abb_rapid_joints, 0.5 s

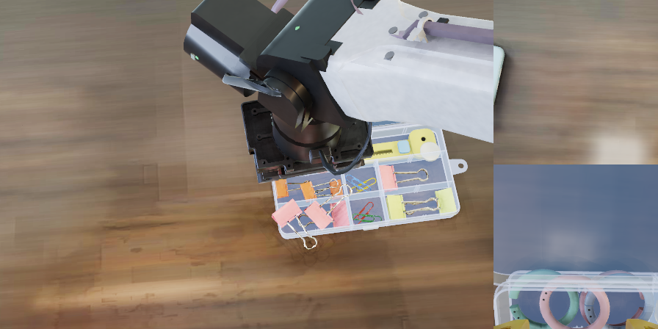R joints 47 118 83 -50 7 42, 286 -27 29, 13 -1 -99, 9 -100 2, 38. L joints 14 76 97 -84 7 12, 270 354 321, 48 -1 -88, -1 -100 1, 94. Camera 12 17 707, 37 1 -93, -7 -100 -4
T_ROB_R: MoveAbsJ [47.0,118.4,82.9,-49.6,6.6,41.7], vmax, fine, tool0;
T_ROB_R: g_MoveTo 37.7;
T_ROB_L: MoveAbsJ [13.6,75.7,97.3,-83.8,7.3,12.3], vmax, fine, tool0;
T_ROB_L: g_MoveTo 93.8;

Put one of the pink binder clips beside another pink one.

T_ROB_R: MoveAbsJ [46.4,114.2,86.6,-54.2,5.9,42.7], vmax, fine, tool0;
T_ROB_R: g_MoveTo 29.5;
T_ROB_L: g_MoveTo 94.0;
